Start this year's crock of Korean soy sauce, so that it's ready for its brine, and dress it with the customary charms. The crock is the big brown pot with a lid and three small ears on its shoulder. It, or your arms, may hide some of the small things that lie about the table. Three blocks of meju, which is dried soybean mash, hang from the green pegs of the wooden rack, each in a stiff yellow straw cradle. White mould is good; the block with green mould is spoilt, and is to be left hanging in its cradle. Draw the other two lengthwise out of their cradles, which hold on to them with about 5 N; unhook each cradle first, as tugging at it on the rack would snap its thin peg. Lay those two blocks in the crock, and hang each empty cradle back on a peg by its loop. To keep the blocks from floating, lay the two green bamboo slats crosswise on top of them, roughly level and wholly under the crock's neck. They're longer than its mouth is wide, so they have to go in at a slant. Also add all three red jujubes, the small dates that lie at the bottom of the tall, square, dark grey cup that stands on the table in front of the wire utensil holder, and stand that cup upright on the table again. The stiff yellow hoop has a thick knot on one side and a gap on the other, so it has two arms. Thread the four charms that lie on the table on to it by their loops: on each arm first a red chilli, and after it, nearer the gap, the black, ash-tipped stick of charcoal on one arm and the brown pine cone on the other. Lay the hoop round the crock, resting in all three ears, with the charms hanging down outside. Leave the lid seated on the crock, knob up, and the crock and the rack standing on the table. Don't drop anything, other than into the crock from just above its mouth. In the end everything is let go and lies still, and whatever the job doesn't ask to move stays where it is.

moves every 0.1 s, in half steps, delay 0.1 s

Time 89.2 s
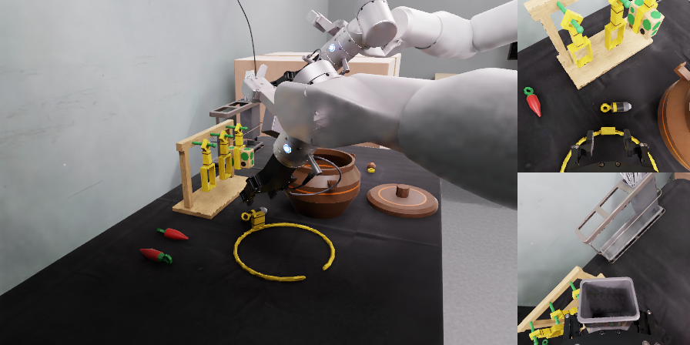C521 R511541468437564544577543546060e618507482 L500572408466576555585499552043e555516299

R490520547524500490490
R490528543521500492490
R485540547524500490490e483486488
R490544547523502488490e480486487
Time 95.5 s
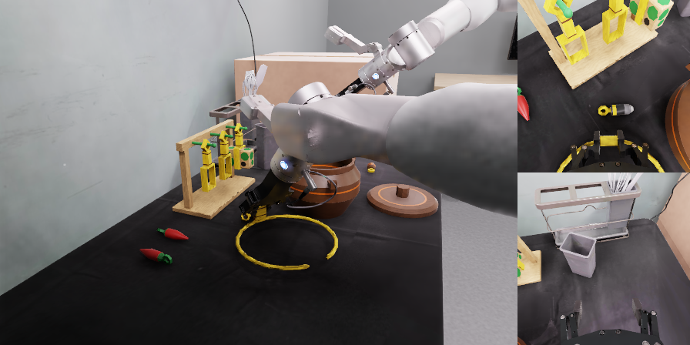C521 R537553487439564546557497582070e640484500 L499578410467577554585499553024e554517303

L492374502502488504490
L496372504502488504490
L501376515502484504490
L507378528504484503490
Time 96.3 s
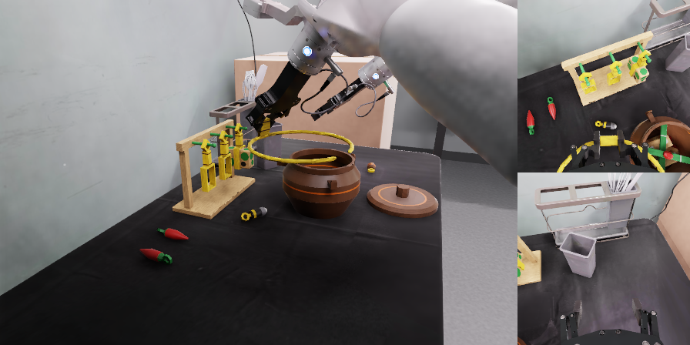C521 R537553487439564546557496582070e640484500 L502540419455577545571500571024e548511313

L519494544500490500490
L519502553500484500490e487476555
L536504574500486500490e485470570
L516498546499490503490
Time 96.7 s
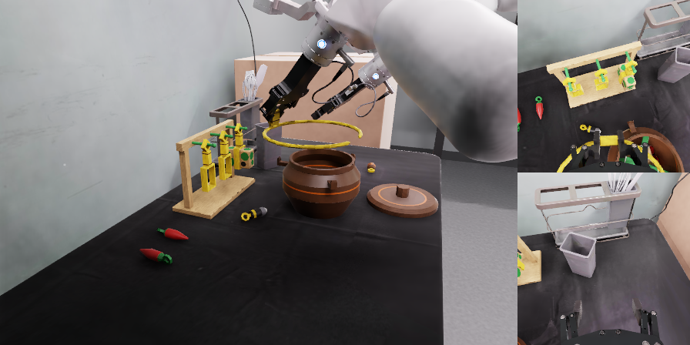C521 R537553487439564546557496582070e640484500 L507539429451577541564499577024e546510324

L519514544498486501490
L518528545498478501490e501488562
L529532555500480500490e501474564
L512516530499488503490
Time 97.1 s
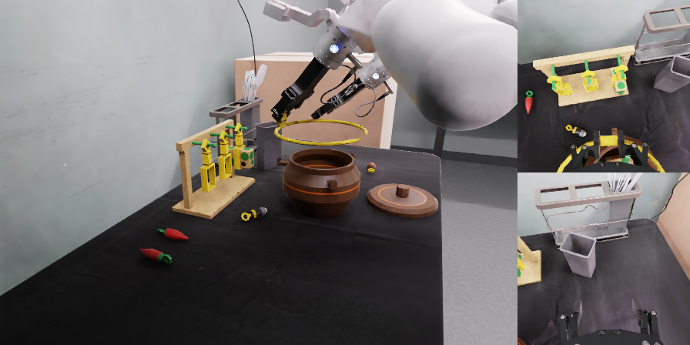C521 R537553487439564546557496582070e640484500 L511542439446577535554499584024e546507335

L501520511499492503490
L496530500500492500490
L499536498497492499490e495482507
L499530498498492501490e492470506
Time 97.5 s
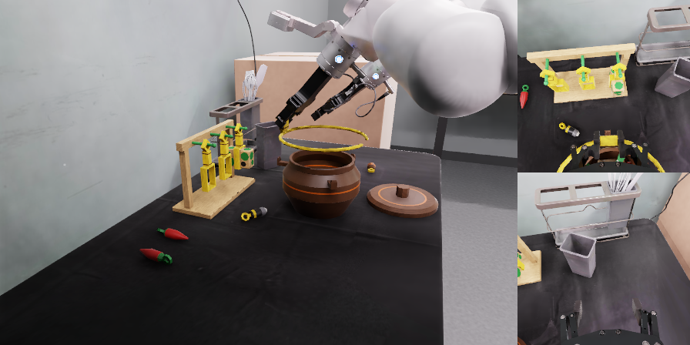C521 R537553487439564546557496582070e640484500 L512548441444577531548499588024e546506340

L493516499500494504490
L496514500
L497516499500496500490
L497516499e495476507
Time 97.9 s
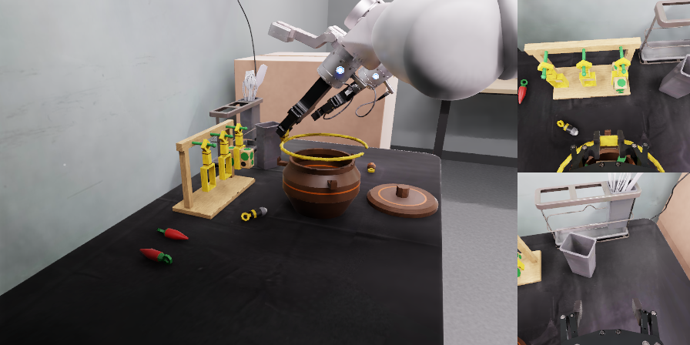C521 R537553487439564546557496582070e640484500 L512551441443577529545500589024e545503341

L497516499498496501490e493468508
L492506497
L496504500
hold
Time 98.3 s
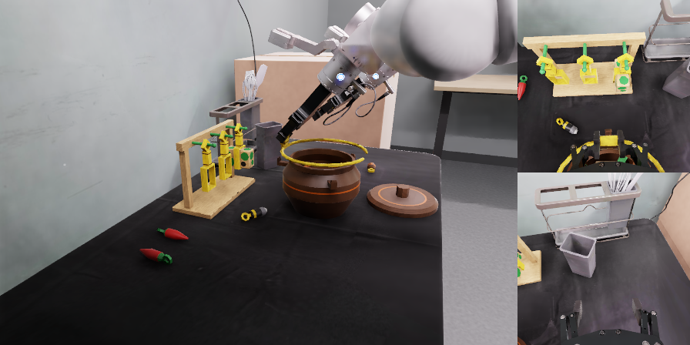C521 R537553487439564546557496582070e640484500 L512554441442577527543501590024e545500342

hold
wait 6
L500512500
L502522499
L504526498
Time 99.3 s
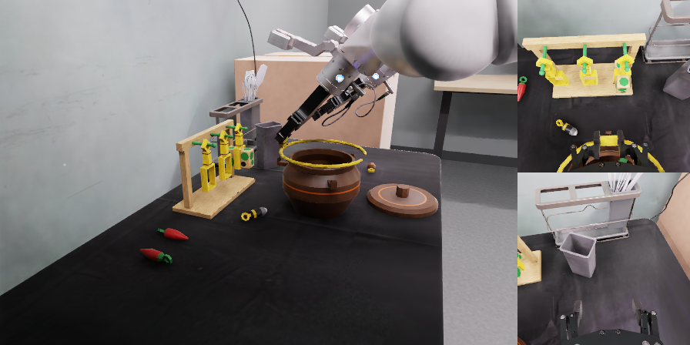C521 R537553487439564546557496582070e640484500 L512555442441576527543500590024e545500343

L504522500e497484504
L503518501e496476504
L497512499
L499508498
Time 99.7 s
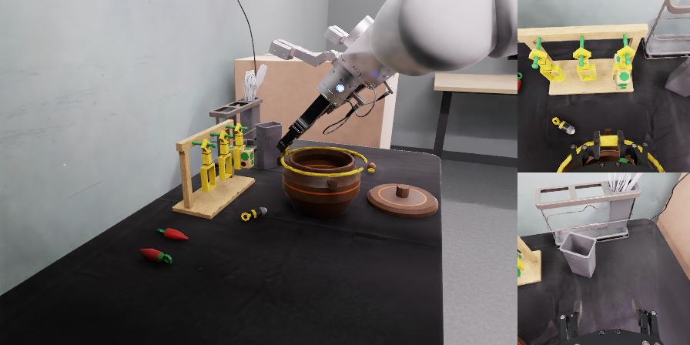C521 R537553487439564546557496582070e640484500 L512559442442577527543500590024e545498343

L502510499
L502514499e497484504
L502516499e496480504
L497504499
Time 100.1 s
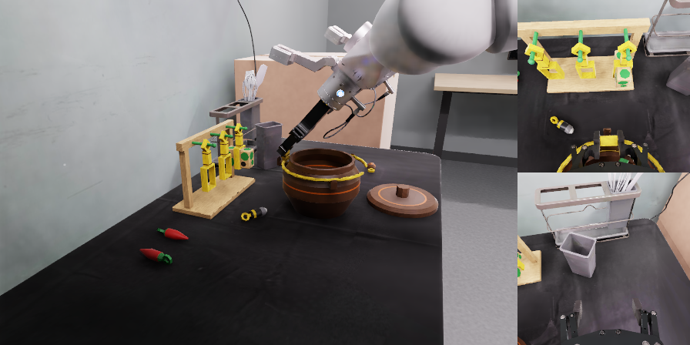C521 R537553487439564546557496582070e640484500 L513562442442577527543500590024e544497344

hold
hold
hold
L500500500500500500514
L500500500500500500513
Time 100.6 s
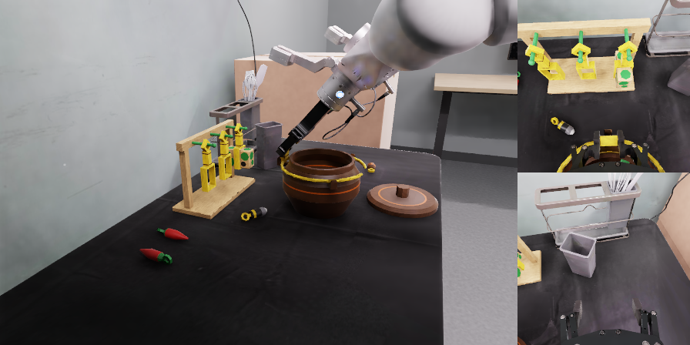C521 R537553487439564546557496582070e640484500 L512562442442576527543501590024e544496344

L500498500500500500511
L502496499
L501470493e492472493
L501444488e488458486
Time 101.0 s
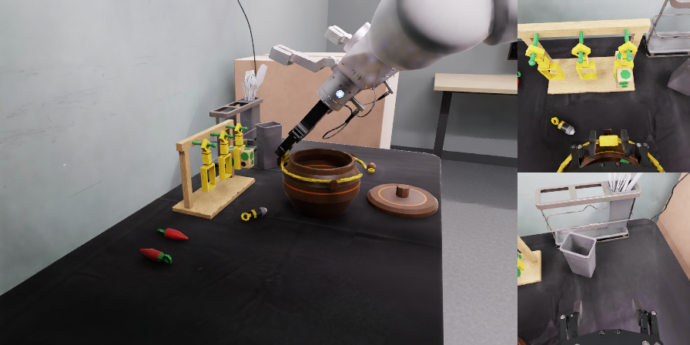C521 R537553487439564546557496582070e640484500 L513561441442577527543501590035e544495343

L470446475500502500500
L450468462498502496500
L436480451
L459484471
